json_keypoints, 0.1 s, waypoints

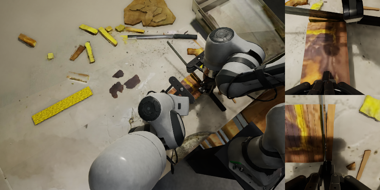R 290 -359 57, -24 -2 -97, 2 -100 2, 17. L 346 -208 59, 3 -47 -88, -100 -4 -1, 1. Camera 233 58 943, 24 -19 -95, -61 -79 0
{"right": {"points": [318.8, -356.3, 173.5, 289.4, -340.5, 56.8, 290.1, -377.6, 57.4]}, "left": {"points": [342.9, -151.9, 164.6, 335.9, -208.8, 58.7, 356.7, -208.1, 59.0]}}

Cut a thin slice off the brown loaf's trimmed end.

{"right": {"points": [322.5, -349.4, 173.5, 293.1, -340.2, 57.1, 293.7, -360.2, 57.1]}, "left": {"points": [351.7, -161.5, 162.7, 343.5, -221.3, 58.4, 363.9, -220.5, 58.4]}}
